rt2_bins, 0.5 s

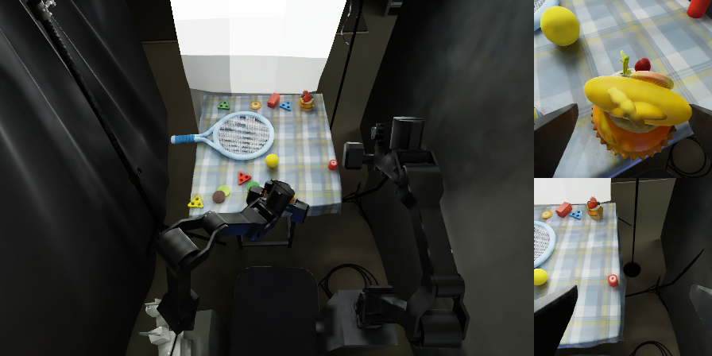R 352 -254 284, 76 1 -65, -2 -100 -3, 86. L 352 -31 41, 72 -30 -62, -38 -92 0, 86. Camera -132 23 927, 53 0 -85, -1 -100 0

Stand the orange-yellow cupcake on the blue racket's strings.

0 128 128 128 128 128 128 0 133 126 123 128 128 128 0
